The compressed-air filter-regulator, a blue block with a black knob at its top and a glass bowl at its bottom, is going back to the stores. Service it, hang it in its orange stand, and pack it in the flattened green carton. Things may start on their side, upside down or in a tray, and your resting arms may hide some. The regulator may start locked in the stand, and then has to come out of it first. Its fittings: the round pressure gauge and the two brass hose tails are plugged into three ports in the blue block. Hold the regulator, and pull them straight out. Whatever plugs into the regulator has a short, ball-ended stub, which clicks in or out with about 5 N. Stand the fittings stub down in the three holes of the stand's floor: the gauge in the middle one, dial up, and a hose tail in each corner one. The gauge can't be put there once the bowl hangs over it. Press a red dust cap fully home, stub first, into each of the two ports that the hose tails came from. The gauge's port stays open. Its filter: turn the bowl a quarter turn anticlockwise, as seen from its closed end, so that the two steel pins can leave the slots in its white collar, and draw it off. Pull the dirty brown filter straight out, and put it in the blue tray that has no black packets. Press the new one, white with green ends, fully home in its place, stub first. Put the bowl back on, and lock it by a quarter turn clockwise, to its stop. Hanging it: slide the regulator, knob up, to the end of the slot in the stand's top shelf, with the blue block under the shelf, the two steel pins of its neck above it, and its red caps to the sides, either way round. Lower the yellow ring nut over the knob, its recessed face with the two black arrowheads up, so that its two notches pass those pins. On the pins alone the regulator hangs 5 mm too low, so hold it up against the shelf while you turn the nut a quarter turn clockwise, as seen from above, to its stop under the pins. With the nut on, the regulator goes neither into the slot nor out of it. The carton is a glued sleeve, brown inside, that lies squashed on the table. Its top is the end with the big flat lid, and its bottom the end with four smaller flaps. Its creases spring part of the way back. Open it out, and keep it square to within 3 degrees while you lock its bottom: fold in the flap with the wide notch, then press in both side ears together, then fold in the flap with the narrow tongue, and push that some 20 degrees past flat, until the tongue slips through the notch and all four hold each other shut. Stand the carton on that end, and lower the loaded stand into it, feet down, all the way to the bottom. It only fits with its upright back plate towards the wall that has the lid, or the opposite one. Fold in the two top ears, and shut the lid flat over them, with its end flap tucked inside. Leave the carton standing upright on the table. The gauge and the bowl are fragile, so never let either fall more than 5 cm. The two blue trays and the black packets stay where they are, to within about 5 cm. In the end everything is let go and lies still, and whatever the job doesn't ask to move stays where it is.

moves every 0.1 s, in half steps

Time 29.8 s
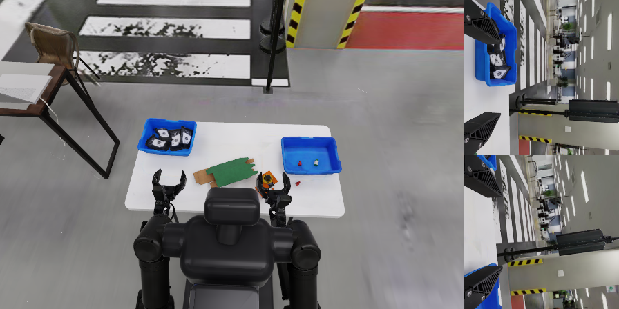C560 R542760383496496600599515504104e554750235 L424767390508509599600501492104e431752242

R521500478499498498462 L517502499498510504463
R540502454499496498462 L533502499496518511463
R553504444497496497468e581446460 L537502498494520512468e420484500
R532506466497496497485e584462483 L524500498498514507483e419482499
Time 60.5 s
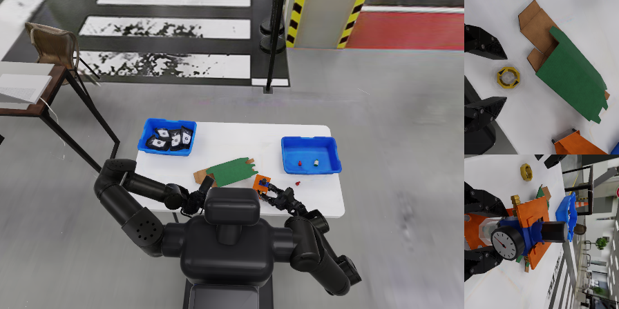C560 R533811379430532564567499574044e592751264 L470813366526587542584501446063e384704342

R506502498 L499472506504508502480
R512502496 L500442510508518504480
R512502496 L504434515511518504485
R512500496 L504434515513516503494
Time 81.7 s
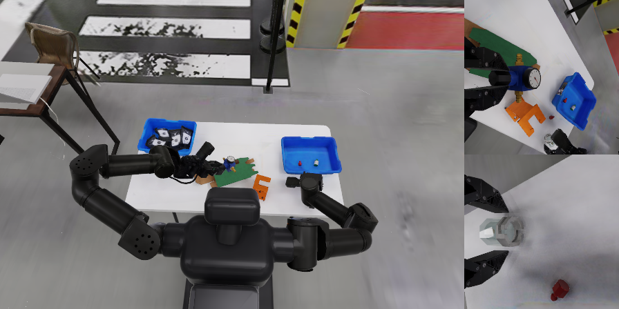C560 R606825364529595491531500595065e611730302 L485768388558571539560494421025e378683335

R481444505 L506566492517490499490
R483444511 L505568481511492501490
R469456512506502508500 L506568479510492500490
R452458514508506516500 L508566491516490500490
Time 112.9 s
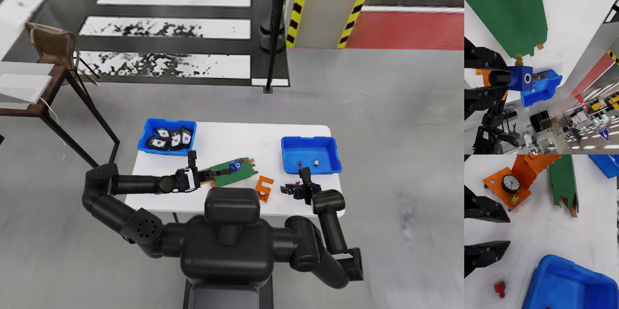C560 R565815381459577549590524537032e594752272 L494777388582542539554420472025e376705332

R519492513487534500500
R520492515487534500500
R519492513488534502500
R520490515488536502500
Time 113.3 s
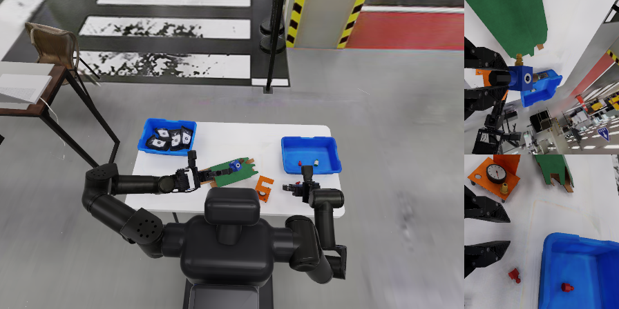C560 R569815382472583549596527510032e583759277 L494777388582542539554420472025e376705332

R519492513487534500500
R518492516487534500500e482510541
R526496513487536500500
R531500506483538501500
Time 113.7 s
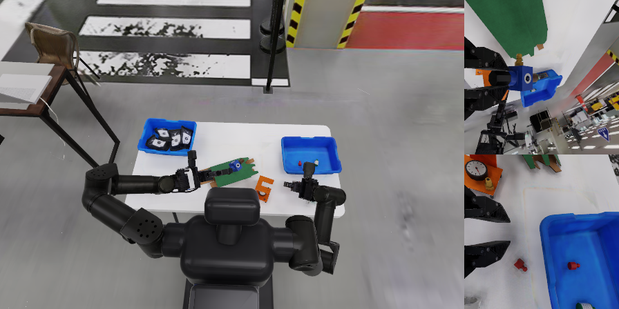C560 R572814384483587546596526486032e576763285 L494777388582542539554420472025e376705332

R528500506483540501500
R526500507483540501500
R520502509484538503500
R517500512485536504500e489502522
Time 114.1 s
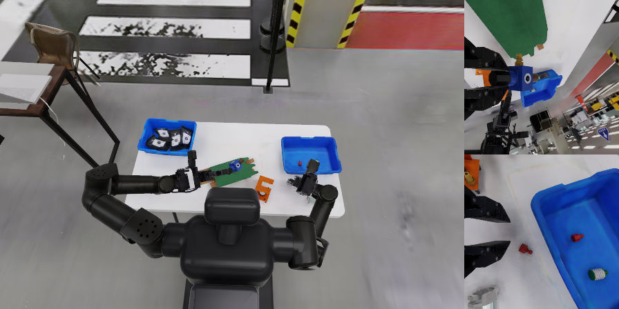C560 R578814386495592538587523457032e570764292 L494777388582542539554420472025e376705332

R518500509486536501500e511496507
R518506500483532498500
R504506499490516500500
R505500506494516502500e517494502
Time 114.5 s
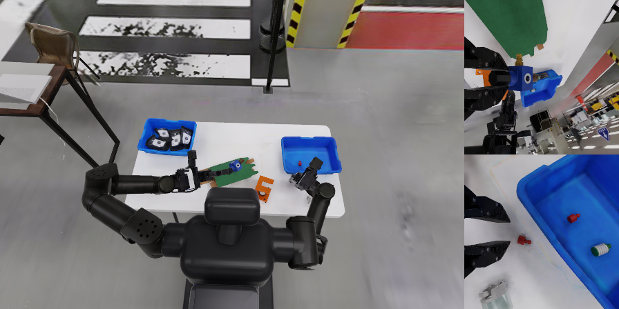C560 R581815387501595531577519439032e570764294 L494777388582542539554420472025e376705332

R511500504490522500500e521494501
R510504500489520499500
R507504502490520500500
R513500503489522499500e578468491
